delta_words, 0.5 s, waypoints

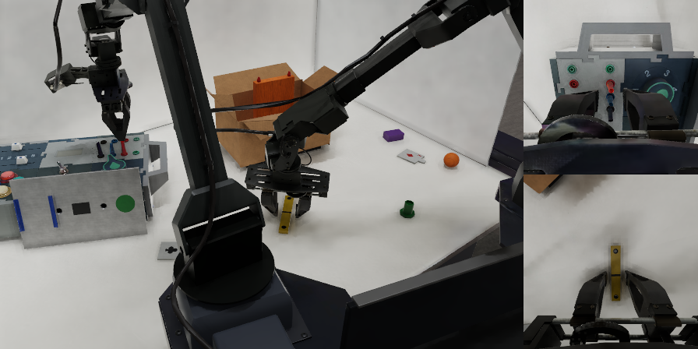R 51 569 718, 5 97 25, 98 0 -17, 33. L -276 443 818, 0 100 -1, 19 -1 -98, 28. Camera 586, 0 56 83, 100 0 0

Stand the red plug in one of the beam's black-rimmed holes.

R left 2 up 49 near 8 tipaway 0 open 1 L right 0 open 1
